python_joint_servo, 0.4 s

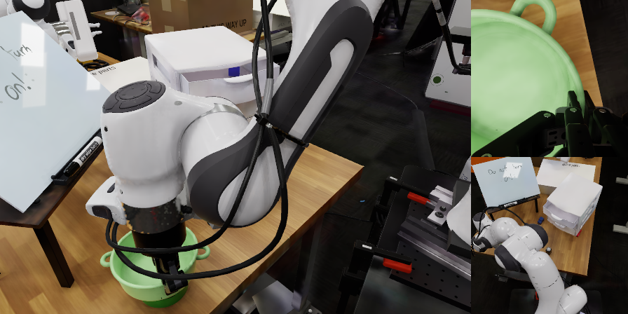R joints 36 34 8 -108 -7 142 -13, 458 436 99, 0 -1 -100, -86 51 0, 8. Camera 189 676 599, 42 -70 -57, -86 -51 0
arm.servo_j([0.625, 0.594, 0.141, -1.885, -0.120, 2.484, -0.233])
arm.gripper.move(0.008)

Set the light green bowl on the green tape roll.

arm.servo_j([0.627, 0.643, 0.139, -1.860, -0.129, 2.510, -0.230])
arm.gripper.move(0.000)
